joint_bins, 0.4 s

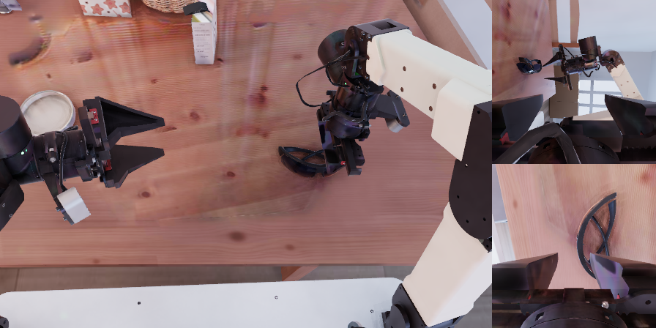R joints 14 106 75 -69 -6 105, 276 -214 76, -24 3 -97, 97 -3 -24, 43. L joints -20 72 27 32 56 104, 253 65 211, 22 -97 -10, 2 -10 99, 86. Camera -2 -2 725, 38 -10 -92, -5 -100 8

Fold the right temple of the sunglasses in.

127 125 138 115 127 126 255 128 128 128 128 128 128 255
